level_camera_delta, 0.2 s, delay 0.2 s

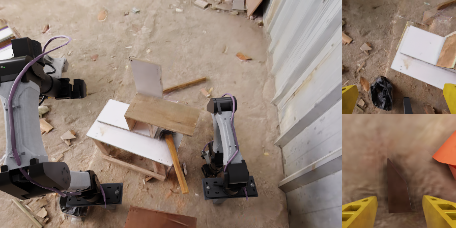R 216 1113 327, -2 100 5, 93 0 37, 51. L -353 549 429, -2 89 46, 100 -1 6, 94. Camera 1132, 0 85 53, 100 0 0

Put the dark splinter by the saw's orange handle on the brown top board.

R500500501501500500496
